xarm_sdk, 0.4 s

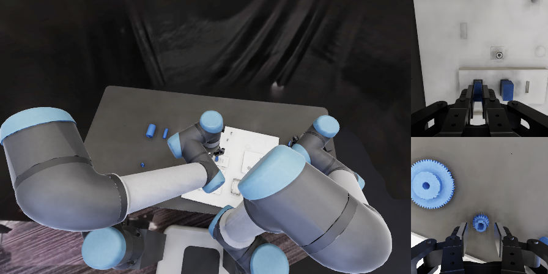R 421 -414 51, 0 0 -100, -96 -29 0, 31. L 395 -40 50, -2 0 -100, -13 -99 1, 9. Camera 40 -42 951, 44 3 -90, 10 -100 2
right.set_servo_cartesian([421.2, -414.4, 51.4, 179.9, -0.2, -73.0])
right.set_gripper_position(309)
left.set_servo_cartesian([395.3, -40.0, 49.9, 179.7, 1.0, -7.7])
left.set_gripper_position(89)

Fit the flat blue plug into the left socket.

right.set_servo_cartesian([421.4, -414.3, 51.6, 179.9, -0.2, -73.0])
right.set_gripper_position(306)
left.set_servo_cartesian([395.5, -40.0, 43.7, 179.7, 1.1, -7.7])
left.set_gripper_position(2)
